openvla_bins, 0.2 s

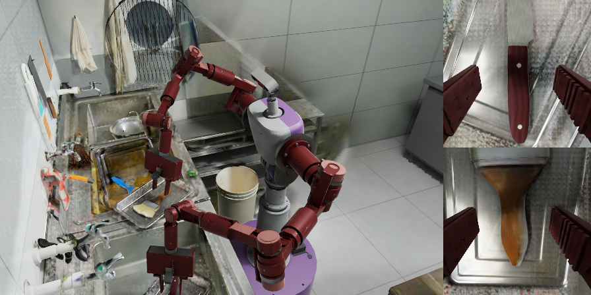R -256 175 1383, -15 92 36, -83 -32 46, 58. L -180 508 1176, -4 96 29, -99 -6 8, 60. Base. Camera 970, 0 -83 -56

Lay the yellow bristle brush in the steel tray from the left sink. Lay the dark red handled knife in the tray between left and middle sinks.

128 142 138 128 126 126 138 129 147 140 128 128 127 166 128 128 128
